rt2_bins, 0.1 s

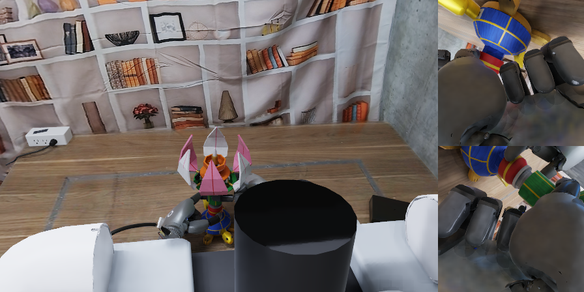R 505 4 129, 8 93 -37, -95 18 27, 64, tips -40 -136 230, -36 -209 230, -7 -148 128, 12 -151 122, 32 -151 116. L 499 12 69, 33 -80 -50, 93 37 1, 39, tips -44 145 232, -45 195 233, -12 147 136, 10 150 133, 29 151 125. Camera -204 71 813, 80 -8 -59, -10 -99 0

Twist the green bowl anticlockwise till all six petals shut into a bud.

0 127 129 128 128 129 115 79 128 128 128 128 128 128 128 128 128 128 128 128 128 128 128 128 128 128 128 128 128 255 128 128 128 128 128 128 128 128 128 128 128 128 128 128 128
